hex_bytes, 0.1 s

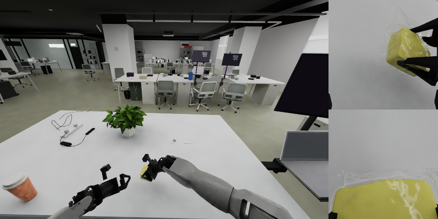R -114 714 493, -71 67 21, 34 7 94, 67. L -221 634 385, 38 57 73, 84 -54 -1, 90. Base. Camera 821, 0 45 89, 100 -1 0

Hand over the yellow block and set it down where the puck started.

77F8167B782C8598B8B597B385283B7808017A0020800800800
